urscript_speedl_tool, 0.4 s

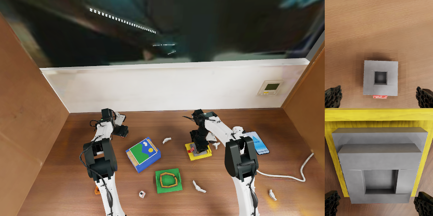R 173 823 473, -15 99 -4, 22 -1 -97, 74. L -289 825 592, 13 87 48, 96 1 -28, 71. Camera 882, -2 72 69, 100 3 0

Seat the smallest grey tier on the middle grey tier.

speedl(in_tool([-0.004, 0.000, -0.026, -0.04, 0.01, 0.01]), a=5) # right
rq_move(41) # right
speedl(in_tool([0.000, 0.000, 0.000, 0.00, 0.00, 0.00]), a=5) # left
rq_move(49) # left
